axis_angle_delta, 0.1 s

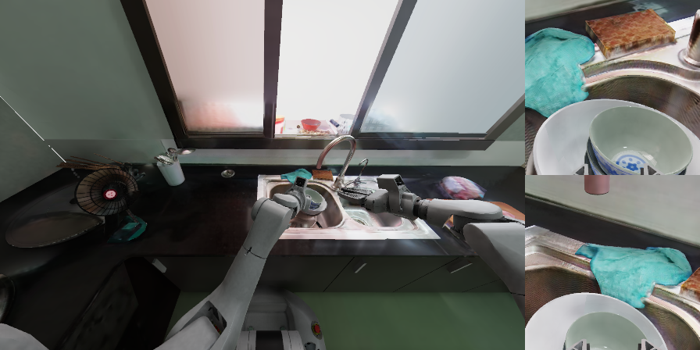R 514 -333 155, 76 42 -49, 50 -87 3, 28. L 550 -178 95, 70 -44 -56, -51 -86 4, 28. Base. Camera 53 25 615, 78 0 -62, 0 -100 0

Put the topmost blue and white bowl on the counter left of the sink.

right position: 0.2 0.3 -0.5; rotation: -0.44 0.54 0.72 2.3; gripper: 2.8
left position: 0.9 -0.3 -0.5; rotation: 0.30 0.86 -0.41 0.7; gripper: 2.8
base: 0.0 0.0 0.0
